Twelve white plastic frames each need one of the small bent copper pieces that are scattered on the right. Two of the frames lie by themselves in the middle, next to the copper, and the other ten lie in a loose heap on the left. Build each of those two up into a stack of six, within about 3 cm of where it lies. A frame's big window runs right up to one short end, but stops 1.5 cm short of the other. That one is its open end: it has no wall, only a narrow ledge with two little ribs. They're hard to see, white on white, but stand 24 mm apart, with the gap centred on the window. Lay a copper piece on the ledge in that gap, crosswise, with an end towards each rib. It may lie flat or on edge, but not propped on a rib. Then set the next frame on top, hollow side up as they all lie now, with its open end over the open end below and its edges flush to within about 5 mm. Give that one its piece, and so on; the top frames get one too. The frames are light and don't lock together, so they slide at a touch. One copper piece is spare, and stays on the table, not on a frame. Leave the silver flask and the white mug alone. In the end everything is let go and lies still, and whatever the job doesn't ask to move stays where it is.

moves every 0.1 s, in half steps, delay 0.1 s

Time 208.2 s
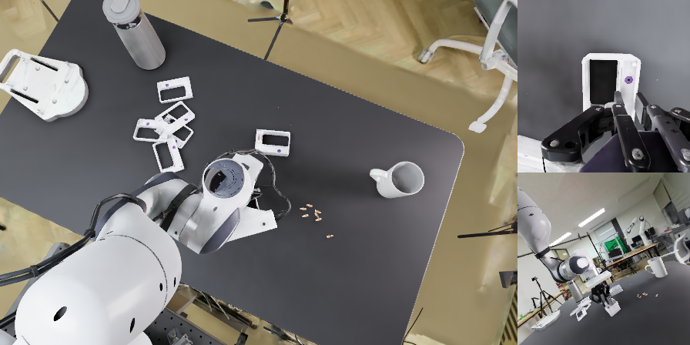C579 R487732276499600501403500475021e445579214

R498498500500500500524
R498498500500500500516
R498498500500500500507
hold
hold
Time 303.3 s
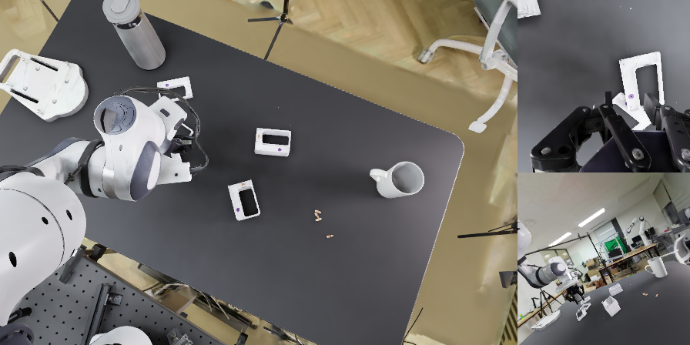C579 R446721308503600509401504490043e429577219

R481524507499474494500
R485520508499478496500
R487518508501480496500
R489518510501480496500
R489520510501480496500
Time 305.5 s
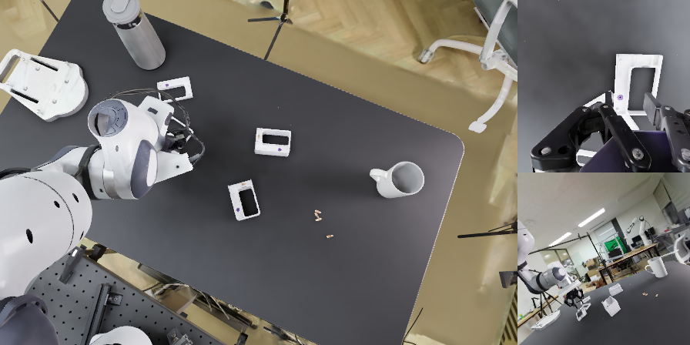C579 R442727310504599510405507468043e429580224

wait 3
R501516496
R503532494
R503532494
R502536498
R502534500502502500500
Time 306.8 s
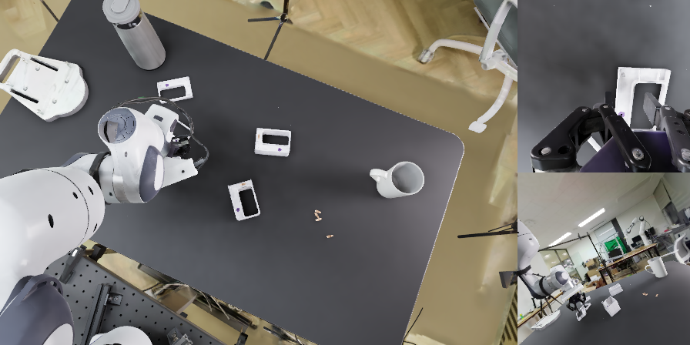C579 R443735307505600508406507466043e431584229

R499512510
R497512508
R497512508
R497512508
R497512508
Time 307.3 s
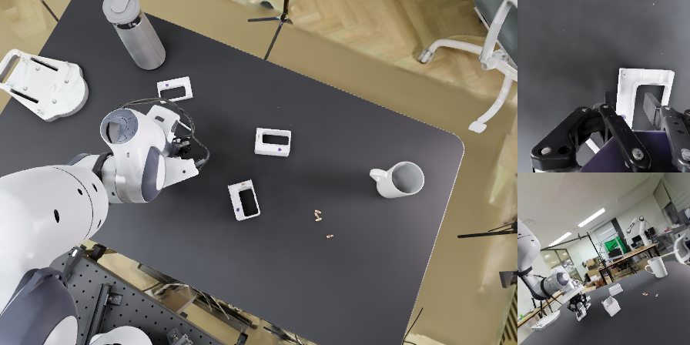C579 R444737308505600508406507466043e431585230

R499510508
R499508508
R497506508
R497504508
R497502508
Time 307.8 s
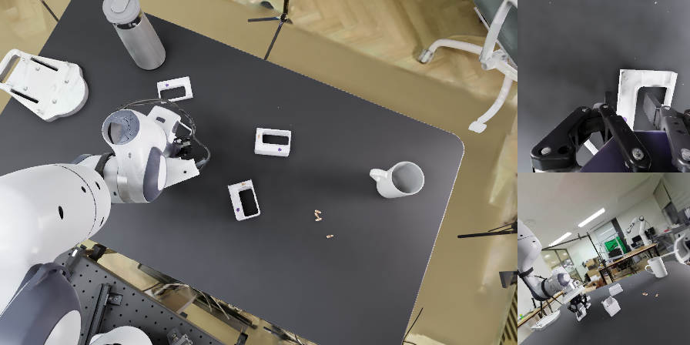C579 R444738308505600508406507466043e431586231

R497502508
R499500506
R498500502
hold
R500500500500500500460
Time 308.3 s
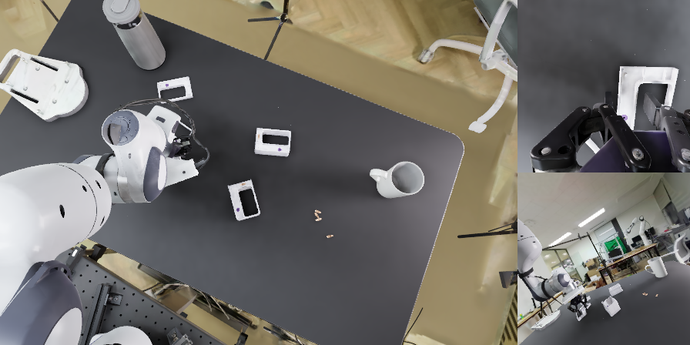C579 R443738309505599510405508468043e431586232

R500500500498500500460
R500500500498500500460
R500500500498500500469
R500500498498500500478
R500500498498500500479
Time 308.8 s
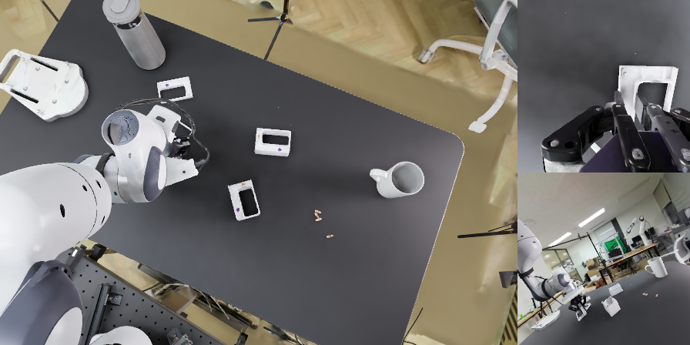C579 R443738309505599510405508469020e431586232

R499500496498500500479
hold
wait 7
R498492498
R497486496
R497466496500504500490
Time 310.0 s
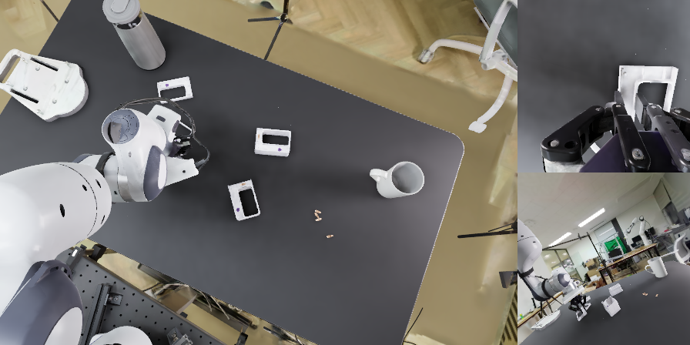C579 R444738309505599509405507468020e431586231

R497450496500510500490
R498428498502526502490
R498412498503538504490
R505408495503548506490
R513408494503552506490
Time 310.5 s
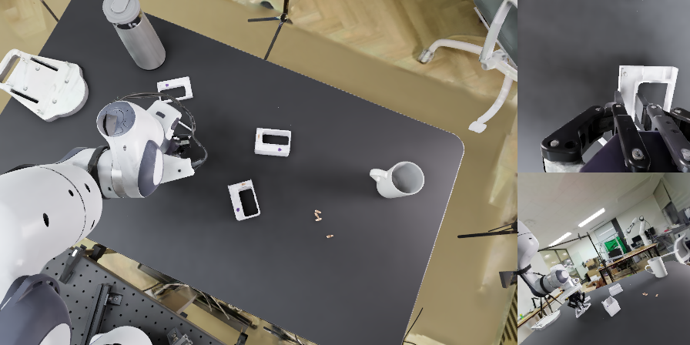C579 R444730309505600507402506483020e430582227

R529424494505554505490
R546438496505554505490
R564460495503554506490
R572474498503554506490
R577484504503554506490
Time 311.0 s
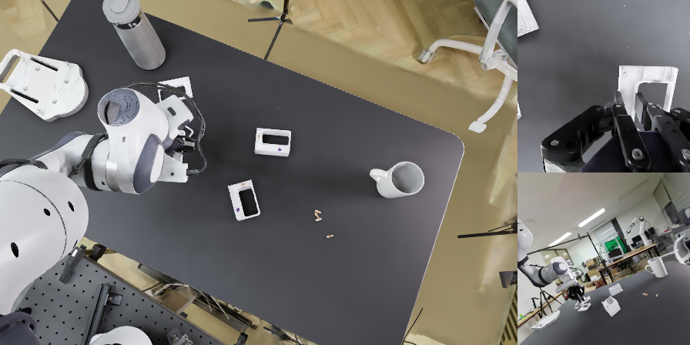C579 R452721308504600506401504515020e429579221

R578488507503556506490
R576492512503556506490
R575496516503556506490
R575500518501554506490
R577502518501554506490
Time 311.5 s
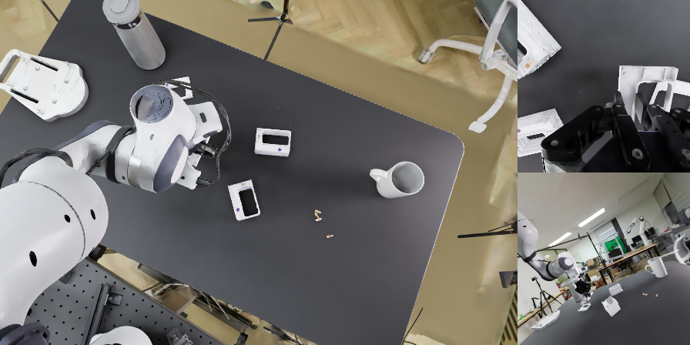C579 R465719308504600504412501547021e432579222

R579502517501554506490
R579502519503556506490
R579502519503556504490
R579502519501556504490
R579502517501556504490
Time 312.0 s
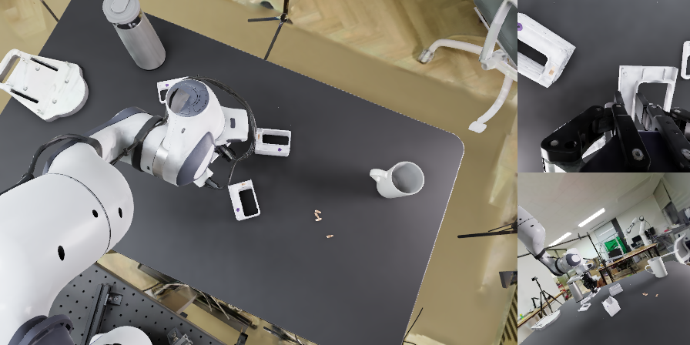C579 R478719309503600503432500573021e435582225

R579502519501556504490
R581504519501554504490
R581504519501554504490
R581504519503556504490
R583504519503556504490
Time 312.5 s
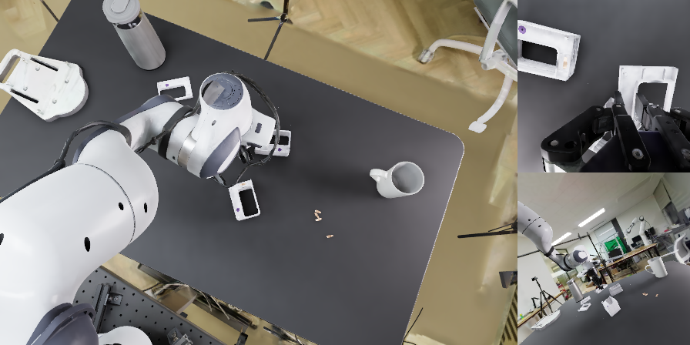C579 R491719310502600501460500592021e439586228

R581504519501556504490
R577506518501552504490
R561506518500540502490
R553512517502534502490
R545514516502530502490
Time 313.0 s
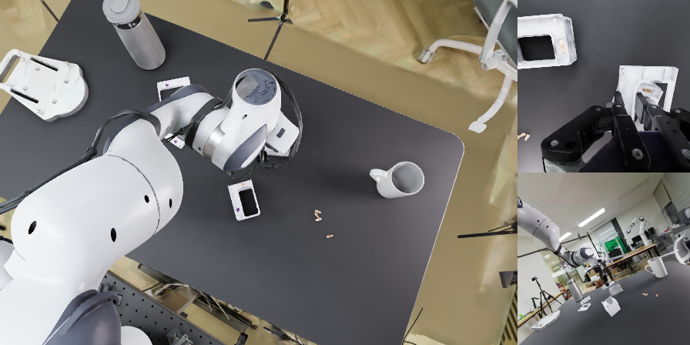C579 R503720311501600500487500599021e442590232

R540516515502528502490
R538514513502526502490
R532512512502520502490
R526512511502518502490
R519514509502518502490
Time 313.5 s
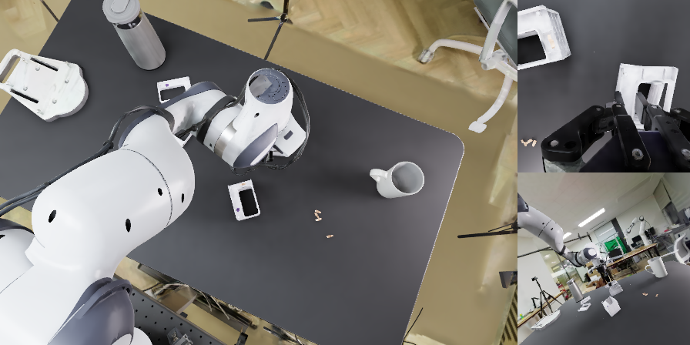C579 R507722312501600499500501600021e444593235

R517518510502518502490
R515518508502518500490
R515512508502514500490
R515506508502508500490
R516502510504506499490
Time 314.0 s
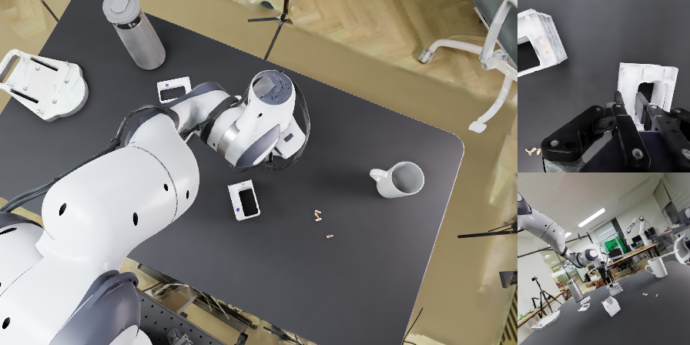C579 R507725312500600498508502600021e445595236

R513500508
R513500508
R511500507
R509500505
R505502503
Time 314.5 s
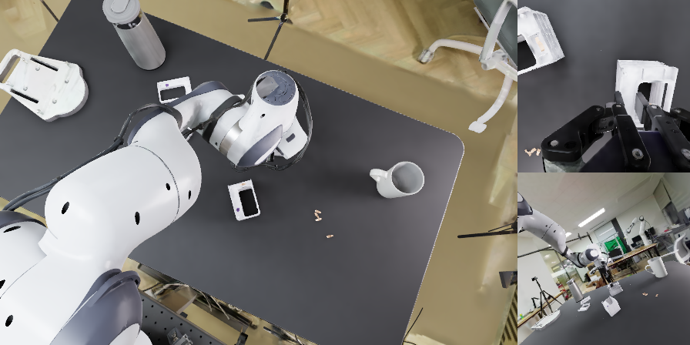C579 R509725313500600500510500599021e445595236

hold
hold
hold
R500506502
R498512502
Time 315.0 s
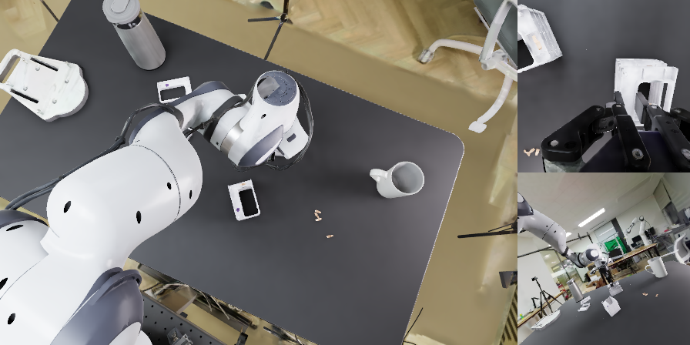C579 R509725313500600500510500599021e445596237

R498512500
R498512500
R498510500
R498510502
R498510502
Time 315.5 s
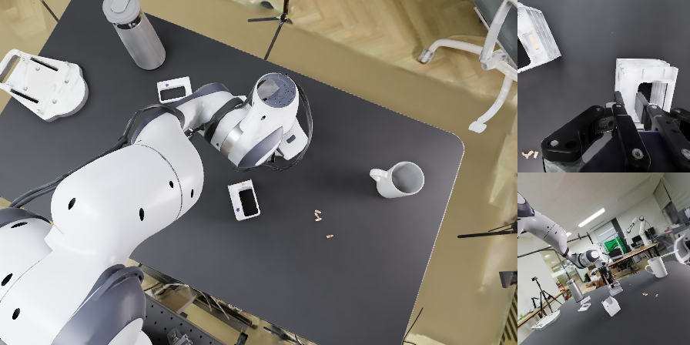C579 R509727313500600500511500599021e446597237

R496508503
R496508503
R496506503
R496506503
R496504503
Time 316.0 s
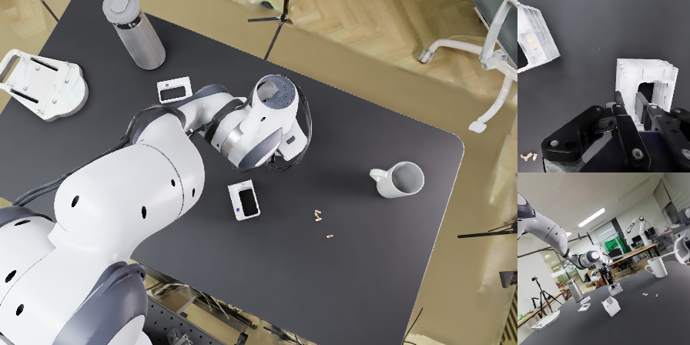C579 R509729313501600500511500599021e446597238

R496502503
R497500505
R497500505
R496500503
hold
hold
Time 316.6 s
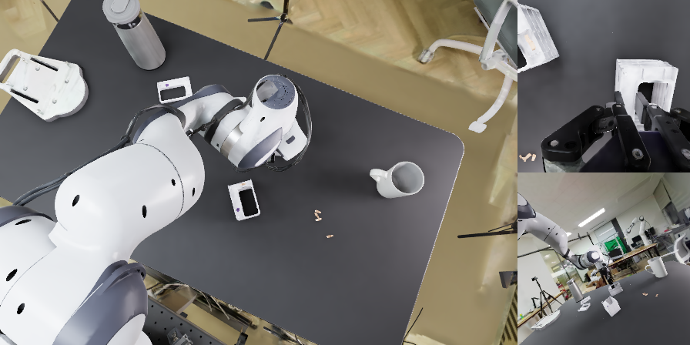C579 R509729313501600500510500599021e446598238

R498500500500500500524
R500500500500500500524
R500500500500500500524
R500500500500500500516
R502500498500500500507
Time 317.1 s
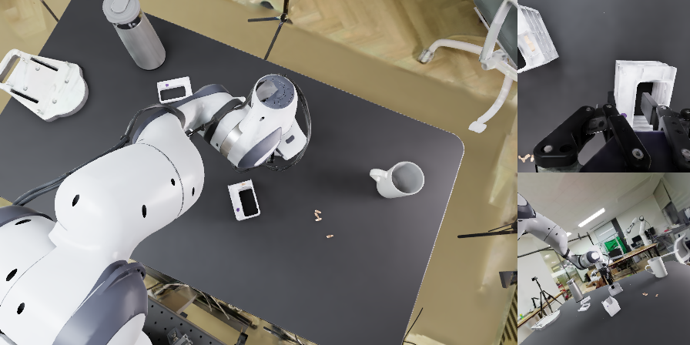C579 R509729314500600500510500600045e446598238

hold
hold
hold
hold
hold
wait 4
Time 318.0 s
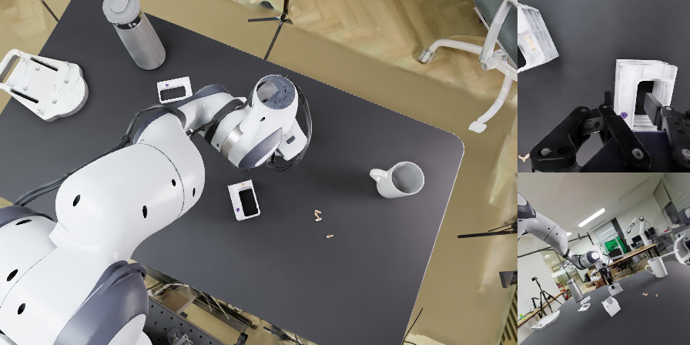C579 R509729314500600500510500599045e446598238

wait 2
R498492500
R498484500
R505466493500502500471
R512450484500504500471
R531450461500508500474
R546454437498510500484
R551466418496512503493
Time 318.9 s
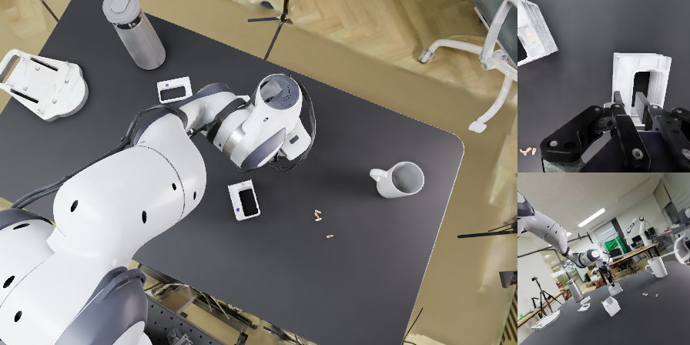C579 R514725312502600502513498599015e447596236

R552476408496512503500
R550482406496512503500
R548482409497512505500
R529484433499510504500
R529484435499510504500
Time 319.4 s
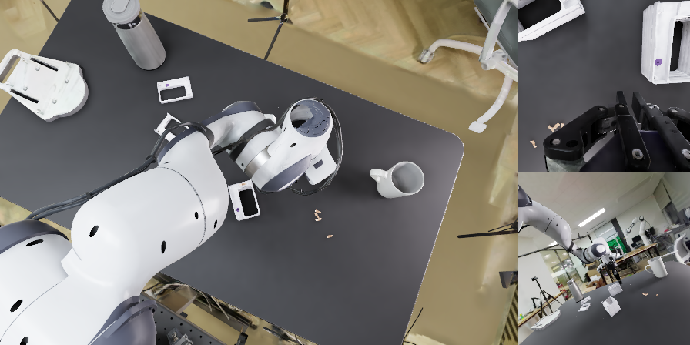C579 R525724299502600501519499598016e451594232

R531484433499510504500
R540484426498512502500
R528484438498510502500
R531484435501510504500
R533486435501510504500
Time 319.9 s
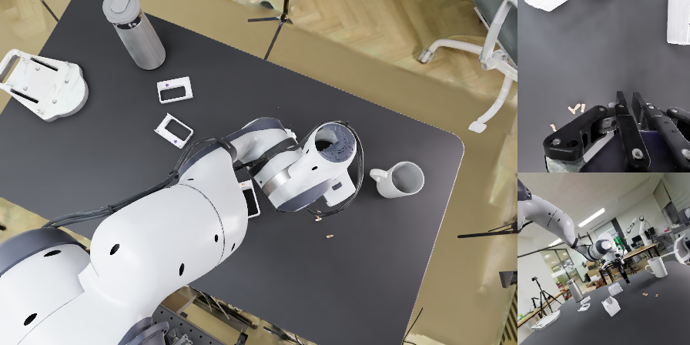C579 R535724288502600500525500597016e454594229

R540486426501512504500
R530486439501510504500
R528504442501510504500
R527520446501510504500
R531534443498512502500
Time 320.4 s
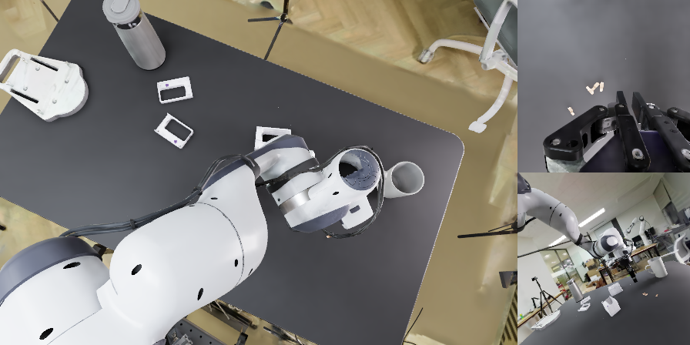C579 R543724276501600501532499595016e458594226

R526532456498508502500
R526540466498508500500
R521542479500508500500
R520542485500508500500
R519540489500506500500
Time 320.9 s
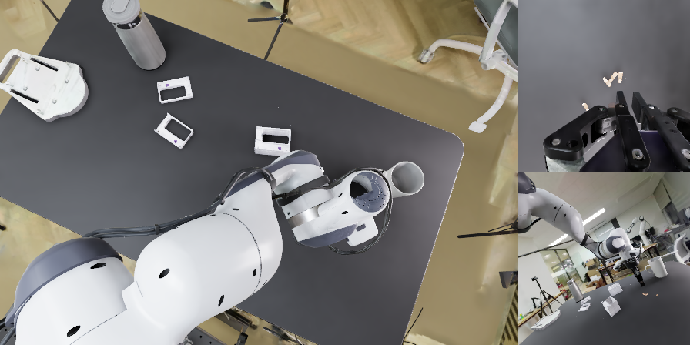C579 R547732269500600500537500593016e462597226

R519532493
R516526498
R514522502502504498500
R511520505
R509518507
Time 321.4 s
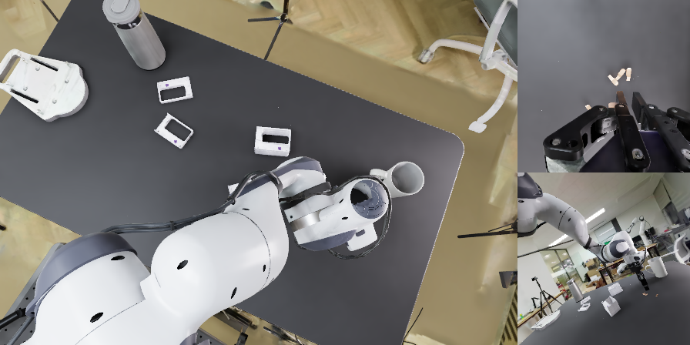C579 R549737267500600499538501592016e464600227

R507514507
R507512507
R507512507
R507508507
R507506507
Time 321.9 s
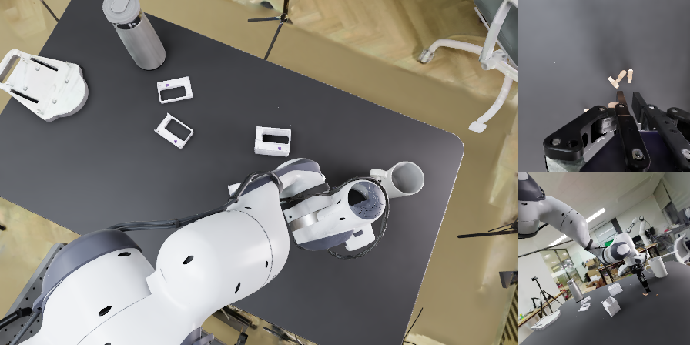C579 R549740267500600499539501592016e465601228

R507502507
R507500507
R507500507
R507500505
R505500505
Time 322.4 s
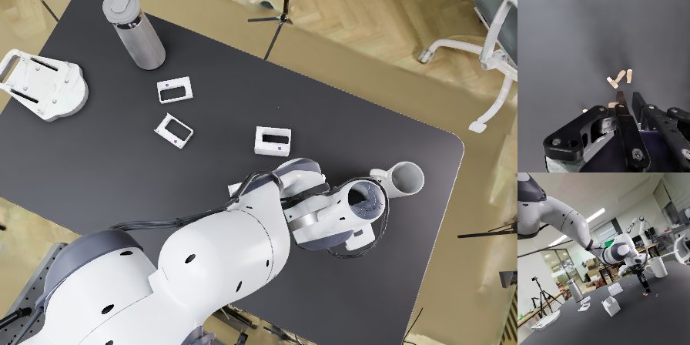C579 R549740267501600499539500592016e465602228

hold
hold
hold
hold
hold
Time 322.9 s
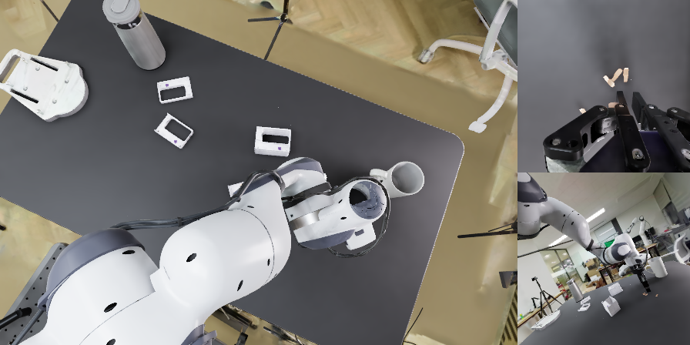C579 R550740267501600500539500592016e466603228

R500500498
R499500496
hold
R499502496
R498504498
R498504498
R498504500
hold
R500504500
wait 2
R500504500
R500504500
R502504500
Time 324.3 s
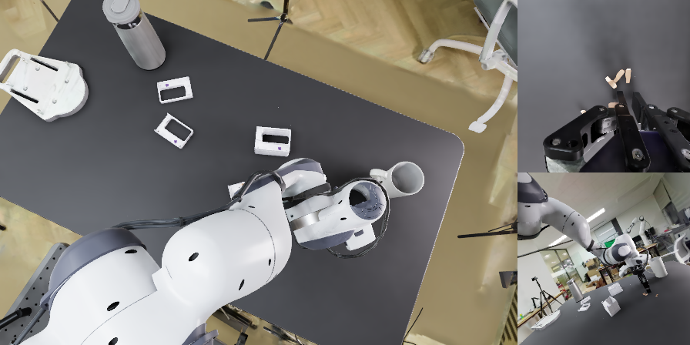C579 R549741267500600500539500592016e466603229

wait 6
R498500502
R494500503
R490500503
R488500504
R486500504
R484500502
R482500502
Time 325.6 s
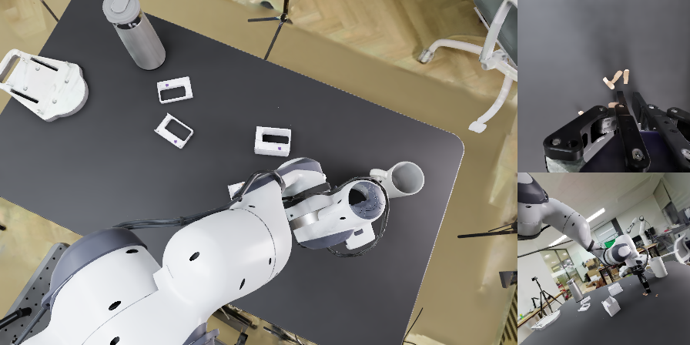C579 R549742269501600501539499592016e466603229

R480500503
R478500503
R474500502
R472500502
R470500502
R468500502
R466500501
R466500501
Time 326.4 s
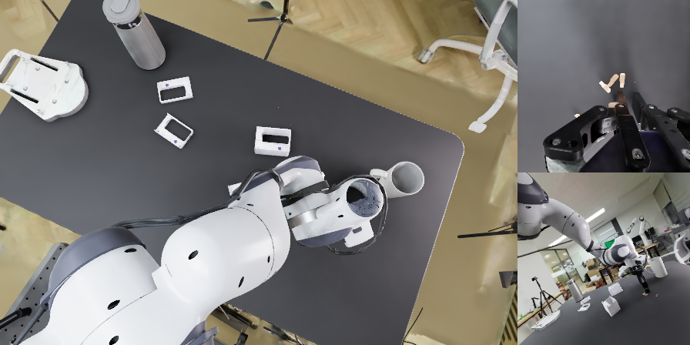C579 R549742270501600501538499592016e466603229

R464500499
R464500499
R462502499
R463502497
R465502495
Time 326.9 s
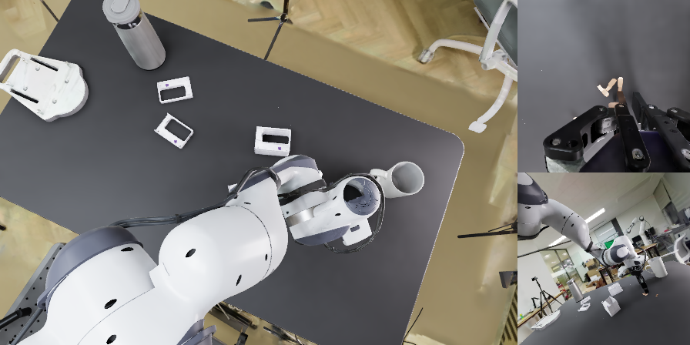C579 R548742271501600501538498593016e465603229

R467502494496504503500
R469502494496504503500
R469502494496504503500
R469502494496504503500
R469502494496504503500
R469502494496504503500
R469502494496504503484
R469502494496504503484
R469502494496504503487
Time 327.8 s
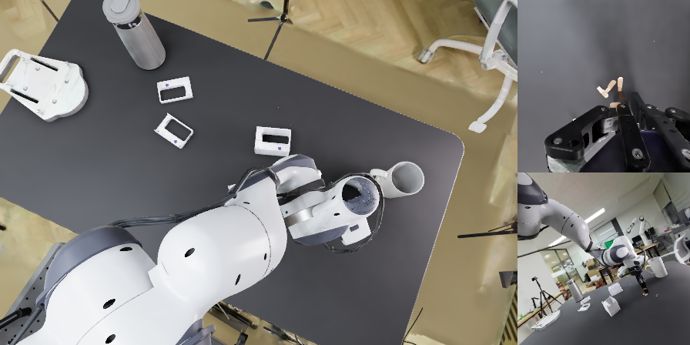C579 R547742271501600501537499593003e465603229

R471500494496504503500
R475500491
R479500491
R486500490
R494500489
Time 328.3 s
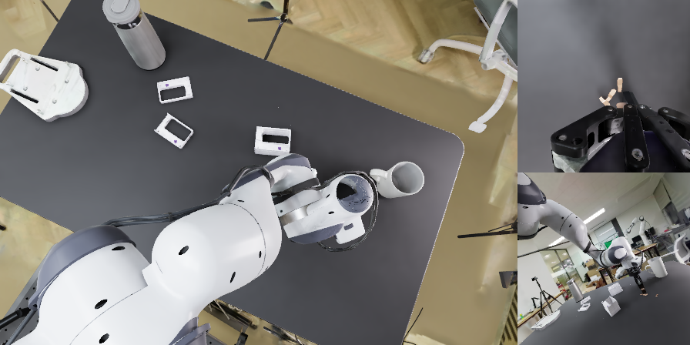C579 R544742271500600501539499592000e464602230

R499500490
R501500492
R503500492
R503500494
R503500494
R503500494
R503500494
R503500494
R503500494
R503500494
R503500494
R503494494
R503488494
R505472493500500500520
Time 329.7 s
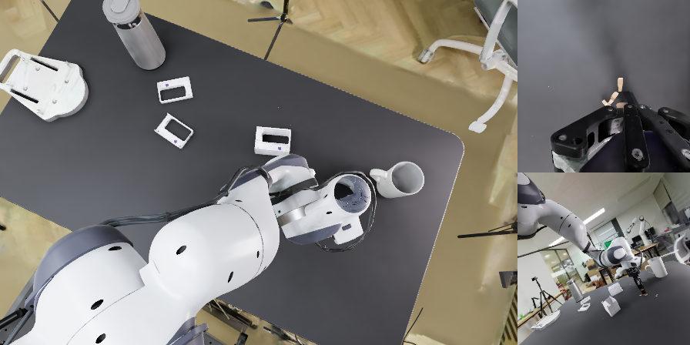C579 R543742271500600500539500592000e463601229

R505454493500500500520
R515428490500500500517
R523406491500500500508
R527406490
R529414488
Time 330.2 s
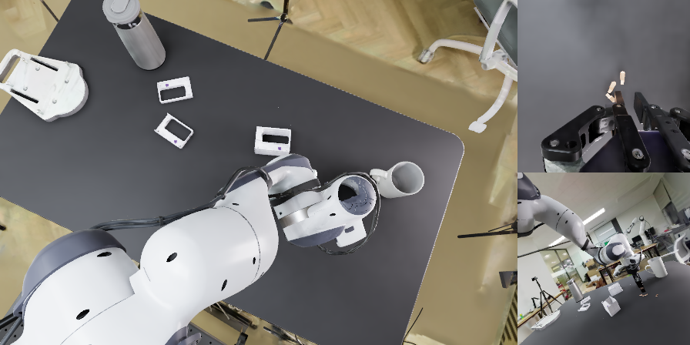C579 R544734269499600500540500592020e461598228

R521440491
R517460494
R514476498
R512482498
R514482498
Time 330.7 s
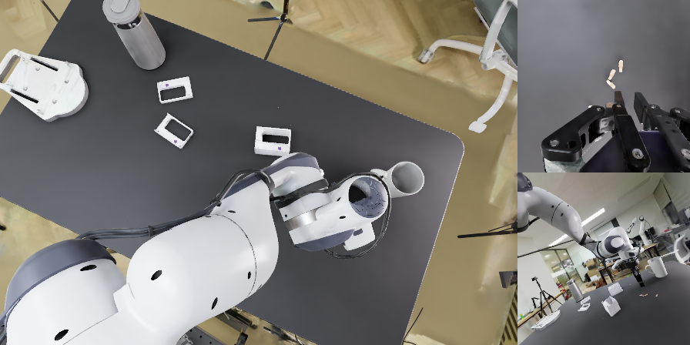C579 R545729268499600500540500592020e460594225

R514480500
R514480502
R512484502
R508490503
R506496501
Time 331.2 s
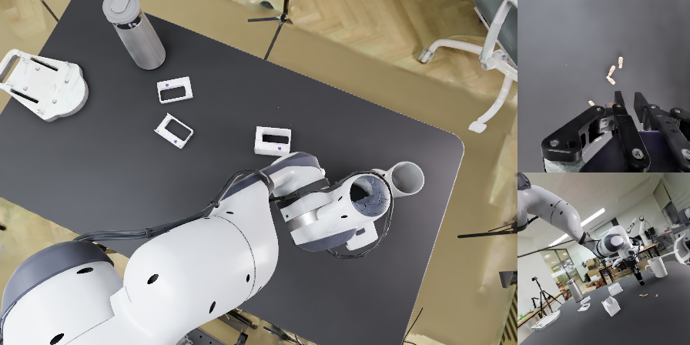C579 R546726268500600500539500592020e460594225

hold
R502504500
R502504500
R502504500
R502504502
R500504502
R500504502
R501504504
R501504504
R501504504
R500504502
R502504502
hold
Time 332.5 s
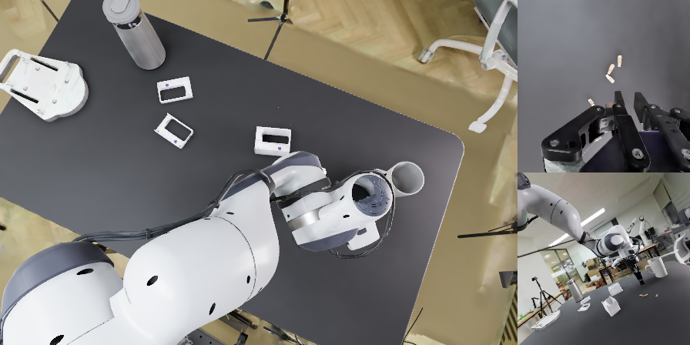C579 R546726268500600500539500592020e460594224

hold
hold
hold
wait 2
R494508497493508495500
R487516496488518489500
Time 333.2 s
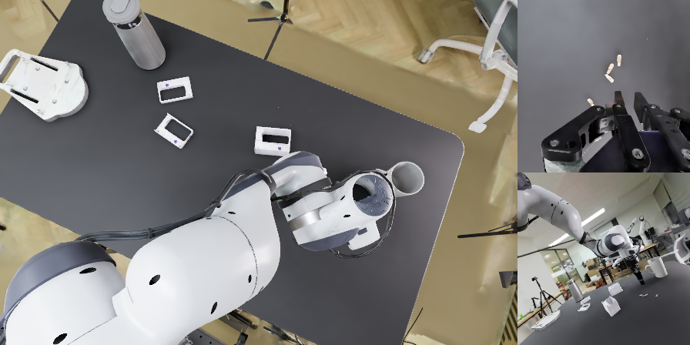C579 R547727268500600500540500592020e460594225

R481524493483528482500
R475530491478534475500
R472534490478536471500
R472534488478538469500
R478530485482536468500
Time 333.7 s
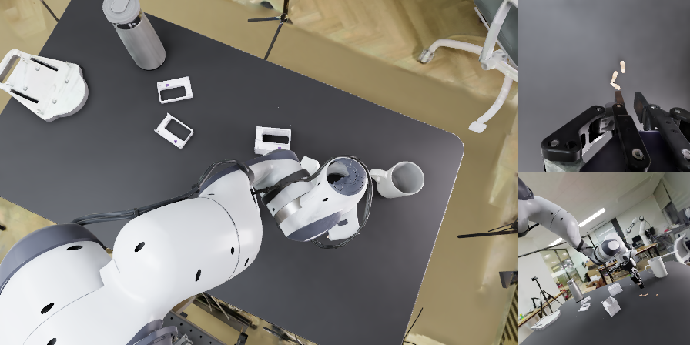C579 R543732268509599486558506581020e454597232

R486524484484530470500
R492518483486526474500
R498508484491518479500
R502506486493514481500
R502506486495514480500
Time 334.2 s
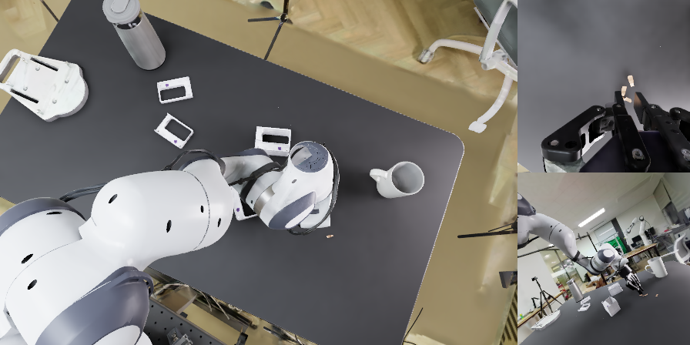C579 R539737267518595475571505570020e447601240

R502506486493514481500
R501506490496510484500
R501506494496506488500
R503500494499502492500
R507494493501500492500
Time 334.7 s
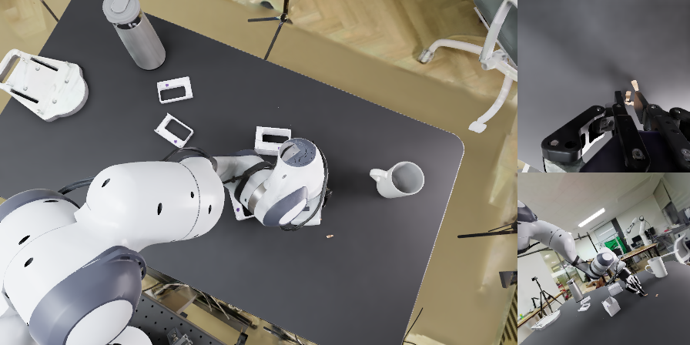C579 R539740266522593471576503565020e444604244

R509490495501500494500
R507492495501500494500
R505492495
R505492495
R501492496
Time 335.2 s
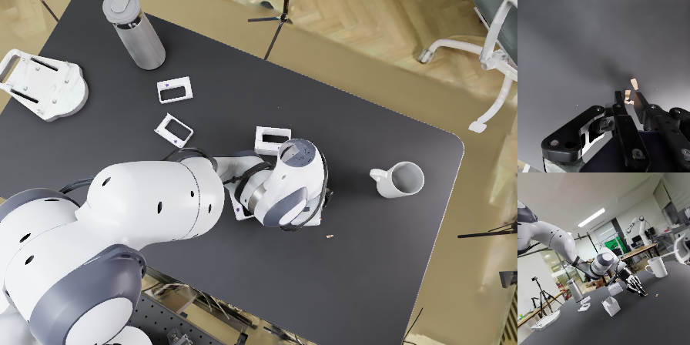C579 R540740265523593471576501565020e444604244

R497496496
R496498499
R496498501
hold
hold
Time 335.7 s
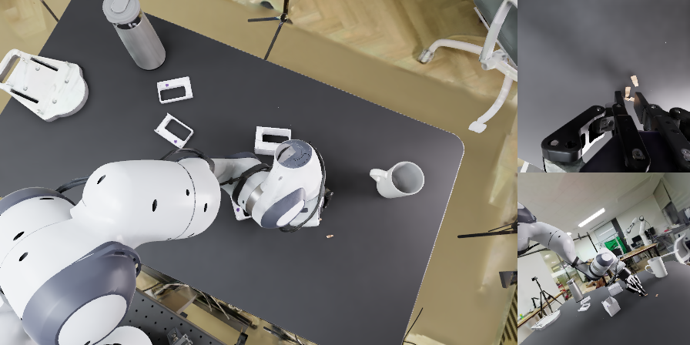C579 R540739265525592471575500566020e443604244

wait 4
R498500500
hold
R498502500
R498504498
R498504498
R498506500
R500506500
R500506500
R500508500
R500508500
R500508500
R500510502
R500510502
